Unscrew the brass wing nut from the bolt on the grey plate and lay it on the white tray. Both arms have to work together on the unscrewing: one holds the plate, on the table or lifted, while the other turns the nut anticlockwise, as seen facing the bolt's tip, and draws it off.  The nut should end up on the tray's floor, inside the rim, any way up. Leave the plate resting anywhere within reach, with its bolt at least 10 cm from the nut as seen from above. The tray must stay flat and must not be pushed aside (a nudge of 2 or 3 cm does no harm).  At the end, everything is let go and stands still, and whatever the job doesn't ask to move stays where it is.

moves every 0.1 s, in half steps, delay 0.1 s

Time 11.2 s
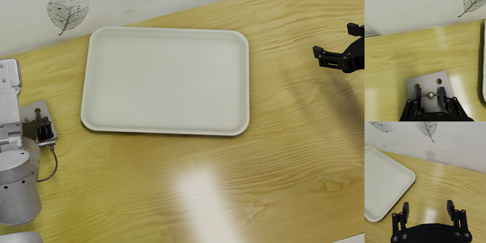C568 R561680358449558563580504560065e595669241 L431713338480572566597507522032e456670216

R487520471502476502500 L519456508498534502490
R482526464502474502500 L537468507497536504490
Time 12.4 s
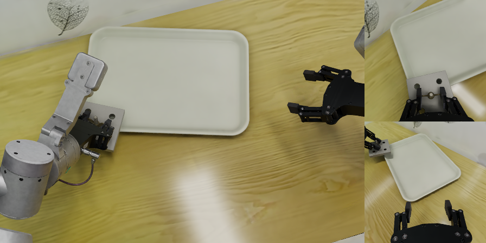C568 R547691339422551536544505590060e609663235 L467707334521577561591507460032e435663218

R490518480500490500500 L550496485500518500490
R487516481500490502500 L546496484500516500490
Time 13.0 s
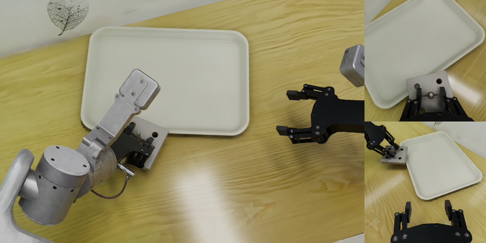C568 R542695332417549525532504595060e614660237 L484707327533578554581505442032e433661219

R478518475500484502500 L558498472498522502490
R476520475501482504500e521486520 L571498469498526500490
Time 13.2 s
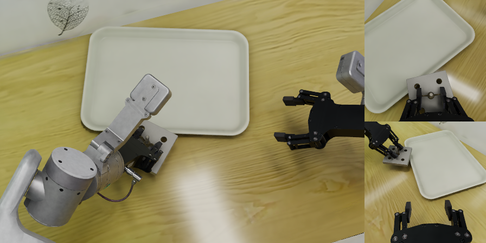C568 R541697330416549522528505596060e615660237 L488707325535578552578505438032e432661220

R472522474501478504500e523484527 L567496468498530500490
R471530468502476500500 L566496464498536500490
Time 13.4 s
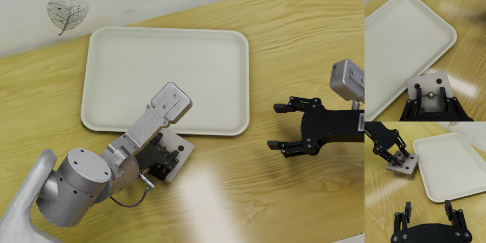C568 R538698327413547516521505598060e616659239 L495707322540579547572504431032e431660221

R477516479502484500500 L543496478500524500490
R475518481502484502500 L530498481498524502490
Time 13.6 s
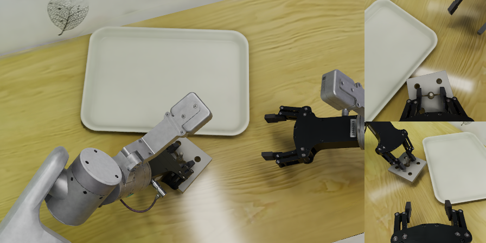C568 R534701324412546509513504599060e617659242 L501707318546579541563504422032e430658224

R466526475503478505500e507492540 L533500476496532501490e477470536
R460528474501474504500e507490550 L524506480498536502490
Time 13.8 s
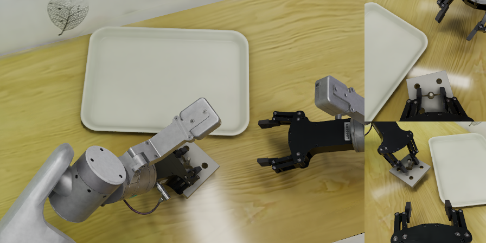C568 R530704321410544503505504600060e617658245 L505707315551579534554502416032e428656227

R469526480502476500500 L511514486498534502490
R477514492504484503500 L501514492498522502490
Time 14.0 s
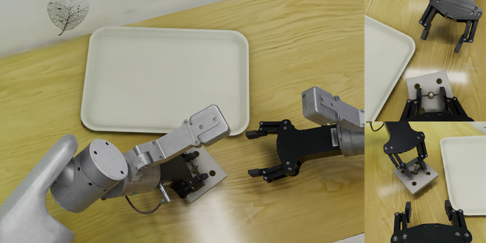C568 R528706319410544497498503600060e617658248 L506708314553580528545501411032e426653230

R479512494502486502500 L500514498500520500490
R479512492502484502500e502490545 L503518496498524500490
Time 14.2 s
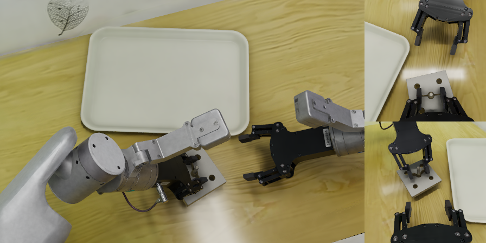C568 R526708317410543491491503600060e616658252 L506710313556580522536501407032e425651233

R480510496501484504500e505484550 L500518498498522502490
R496508501502490500500 L504508503500514500490
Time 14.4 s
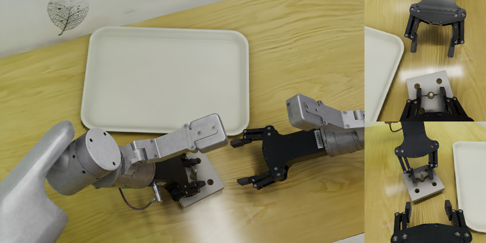C568 R523709316410542485485502599060e616658256 L506712312557580517529500404032e425650235

R493504503502490500500 L506506501498514500490
R490506498502488500500 L506508499498518500490
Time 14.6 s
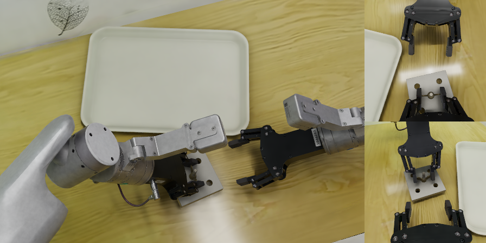C568 R523710316411542483482502598060e615657259 L506713312558580514525499403032e425649238

R488506500502488502500e497488538 L506506501500520500490
R488504500502488502500e502482541 L504506499498518500490
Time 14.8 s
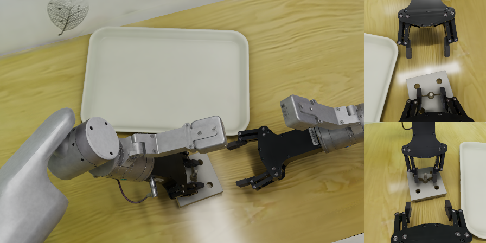C568 R522710315411541480479501598060e615657261 L506713312559580511519499402032e426648239

R495506503502490498500 L506506499498522500490
R493504505502494500500 L504506501498524500490
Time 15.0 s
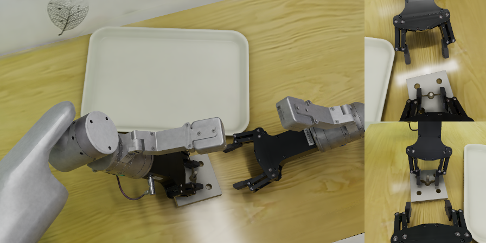C568 R521711315412541476474501597060e615655265 L506714312559580504510498401032e427647243

R494502501 L504502503500514500490
Re504492511
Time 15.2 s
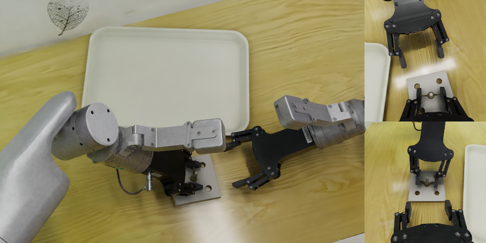C568 R521711315412541475473500596060e614655266 L506714312560580501505497400032e428646244

Re506492509 L505502497
L505502497
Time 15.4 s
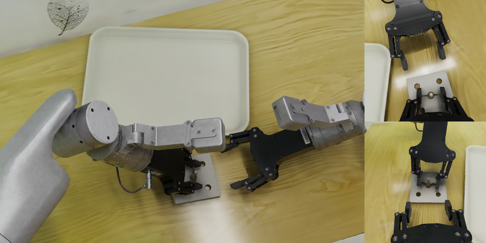C568 R520712315412541475473501596060e614655266 L506714313560580501505498400032e428646245

L505502497
L505502497
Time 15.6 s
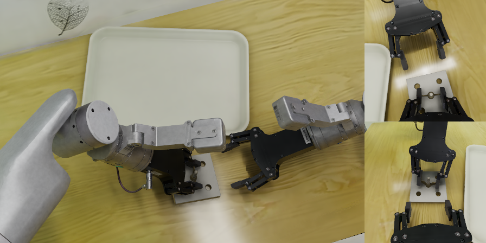C568 R520712315412541475473501596060e615655267 L506714313560580501505498400032e428646245

L503502496
hold
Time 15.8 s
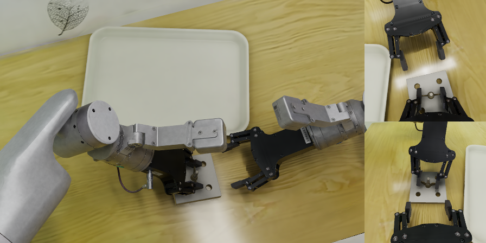C568 R520712315412541475473500596060e615655267 L506714313560580501505498400032e428646245

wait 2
R480506496
R463510491
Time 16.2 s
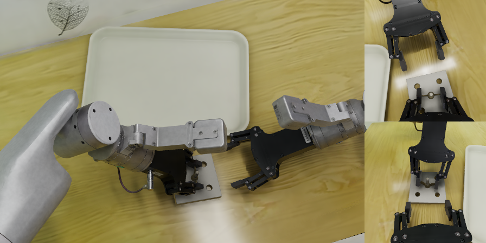C568 R519712315412541475473500596060e614655267 L506714312560580501504498400032e428646245

R463508489
R475512493e493498513
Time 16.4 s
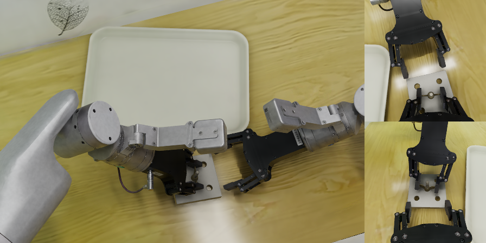C568 R516713314412541475473500596060e613656267 L506714312560580501504498400032e428646245

R481516494e495496517
R488518498
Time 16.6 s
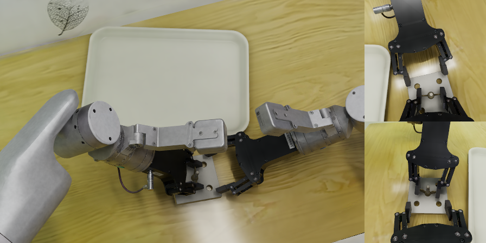C568 R513715313412541475473500596060e612656268 L506714312560580501504498400032e428646245

R490512500
R494510497
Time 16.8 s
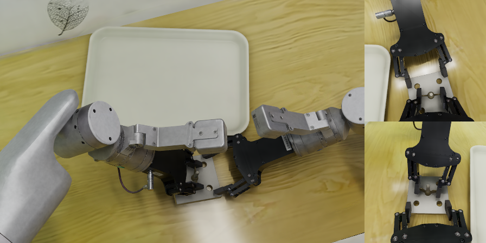C568 R512715314412540475473500596060e611656269 L506714312560580501504498400032e428646245

R501516494
R503518494e502494509
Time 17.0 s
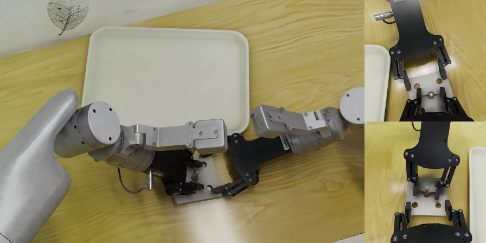C568 R512715314412540475473499596060e611656269 L506714312560580501504498400032e428646245

R505522493e504492509
R510528490
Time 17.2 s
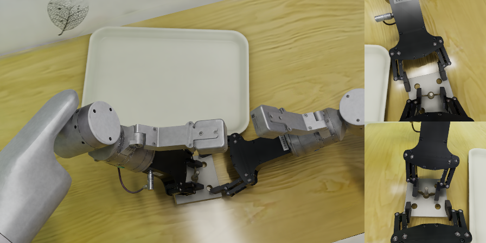C568 R512715314411539475473499596060e611655270 L506714312560580501504498400032e428646245

R512530490
R512528490497500493500
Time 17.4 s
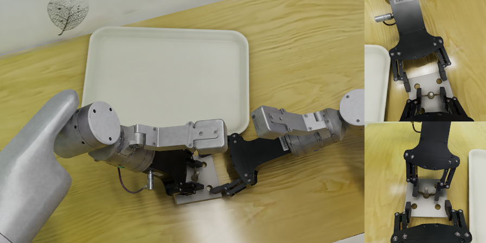C568 R512715314411538475473498596060e611655270 L506714312560580501504498400032e428646245

R512528490497500493500
R512528490497500493500
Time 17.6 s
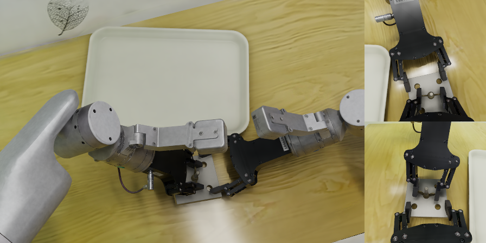C568 R512715314411538475473498596060e611655270 L506714312560580501504498400032e428646245

R512528490497500493500
R512528490497500493500
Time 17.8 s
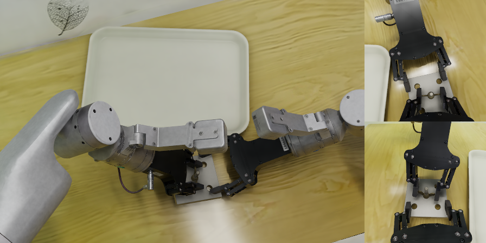C568 R512715314411538475473497596060e611655270 L506714312560580501504498400032e428646245

R512528490497500493500
R512528490498500491500
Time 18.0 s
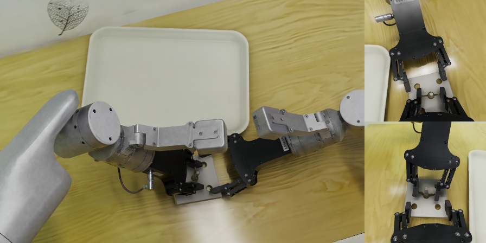C568 R512715314411537475472497596060e611655270 L506714312560580501504498400032e428646245

R512528490496500491500
R512526490496500491500 L500500500502484500490
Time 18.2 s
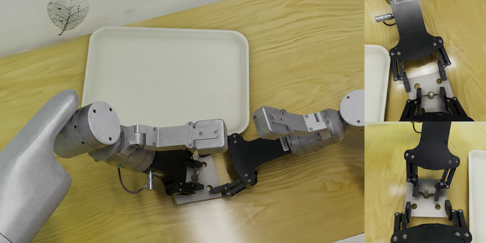C568 R512715314411538475472497596060e611655270 L506714312560580501504498400032e428646245

R510524492497500493500 L500500502504468501490
R510524492497500493500 L500500500504460499490
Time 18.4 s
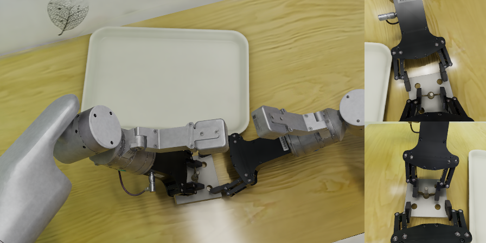C568 R511715314411538475472498596060e611655271 L506714312559581508515499401032e427648241

R510524492497500493500 L500498500506460499490
R510524492497500493500 L500498500506460501490
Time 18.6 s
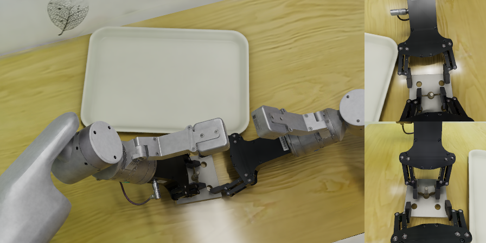C568 R511715314411538475472498596060e611655271 L506714313557580516526501403032e426650237

R510524492497500493500e507492505 L500498500506460501490
R510524492497500493500e509490508 L500498500506460499490
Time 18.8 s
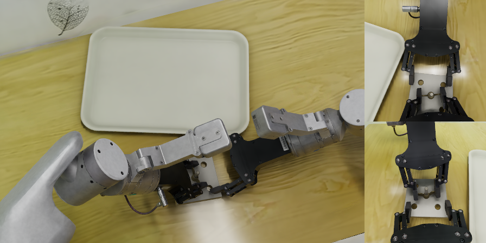C568 R511715314411538475473498596060e611654271 L506714313552580528543504410032e427654230

R512524492497500493500 L500498500506460499490
R512524490497500493500 L500498500504460499490
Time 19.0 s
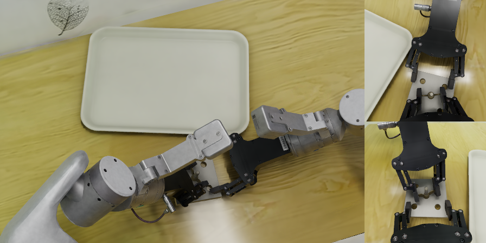C568 R511715314411538475472498596060e612654272 L506714313547580538556506417032e429658224

R512524490497500493500 L500498500504460499490
R512524490497500493500 L500498500506460499490
